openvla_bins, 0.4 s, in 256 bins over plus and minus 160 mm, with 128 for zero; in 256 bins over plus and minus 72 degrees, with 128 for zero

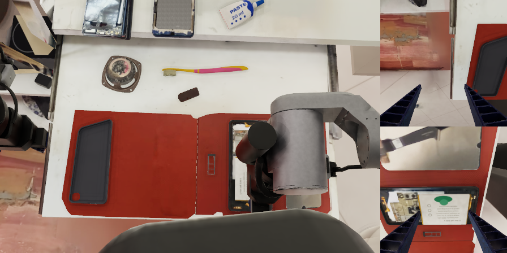R 117 99 807, 0 26 96, -3 96 -26, 85. L -310 39 774, 0 27 96, 100 3 -1, 78. Camera 833, 0 -26 -96

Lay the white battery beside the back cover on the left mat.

128 126 121 128 128 128 181 128 128 128 128 128 128 194
